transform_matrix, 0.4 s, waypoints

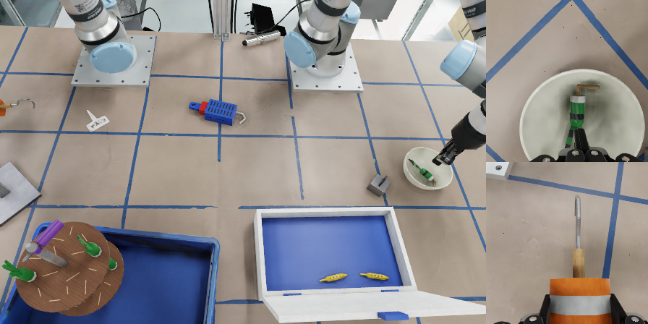R 276 -655 73, -9 41 -91, 98 20 0, 55. L 453 603 91, 0 0 -100, 72 -69 0, 0. Camera 878 10 813, -50 6 -86, 2 100 6
right matrix: -0.183 0.979 -0.086 0.276 0.889 0.202 0.412 -0.655 0.421 -0.001 -0.907 0.073; gripper: 0.055
left matrix: 0.691 0.723 -0.004 0.453 0.723 -0.691 -0.003 0.603 -0.005 -0.001 -1.000 0.091; gripper: 0.000

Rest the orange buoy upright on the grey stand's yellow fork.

right matrix: -0.183 0.979 -0.087 0.276 0.888 0.203 0.412 -0.655 0.421 -0.002 -0.907 0.072; gripper: 0.014
left matrix: 0.691 0.723 -0.003 0.453 0.723 -0.691 -0.001 0.603 -0.003 -0.001 -1.000 0.099
